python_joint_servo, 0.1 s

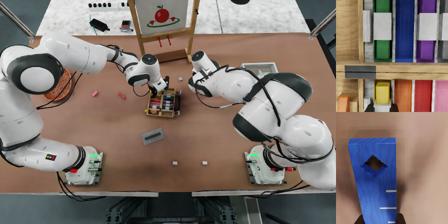R joints 80 46 -47 -114 14 130 -64, 485 -290 22, 2 -45 -89, 100 4 0, 30. L joints -13 34 -32 -118 31 143 29, 418 113 35, 0 0 -100, -100 9 0, 17. Camera -58 18 928, 36 1 -93, 0 -100 -1
right.servo_j([1.399, 0.803, -0.829, -1.986, 0.248, 2.277, -1.110])
right.gripper.move(0.030)
left.servo_j([-0.219, 0.592, -0.563, -2.052, 0.537, 2.499, 0.501])
left.gripper.move(0.017)

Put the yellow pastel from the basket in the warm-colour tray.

right.servo_j([1.402, 0.796, -0.830, -1.991, 0.249, 2.275, -1.109])
right.gripper.move(0.000)
left.gripper.move(0.030)
